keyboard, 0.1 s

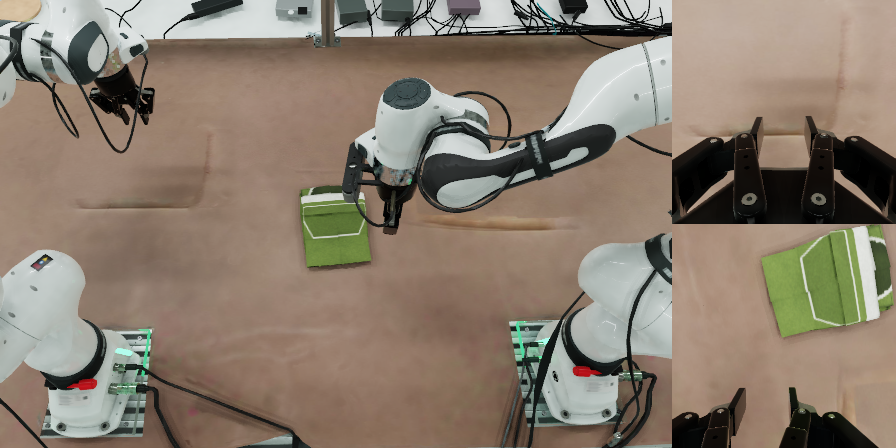R 122 909 467, 1 100 -10, 16 10 98, 43. L -456 914 734, 0 100 -1, 100 0 0, 42. Camera 1125, 1 89 45, 100 -1 0

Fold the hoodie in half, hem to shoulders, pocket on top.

R> d1 r1 s3
